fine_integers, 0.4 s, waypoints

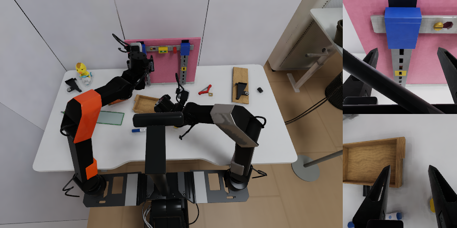R 295 -55 97, 73 6 -68, -24 -91 -35, 46. L 460 73 253, 96 -2 -26, -2 -100 3, 74. Camera -147 -32 806, 49 -1 -87, -5 -100 -1
29461,-5478,9730,-26303,5363,-11303,4622,45986,7328,25261,24731,74,18863,7395

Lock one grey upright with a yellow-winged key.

19400,-5819,3055,-26988,2346,-17441,4614,45982,7322,25244,24738,64,18854,7534
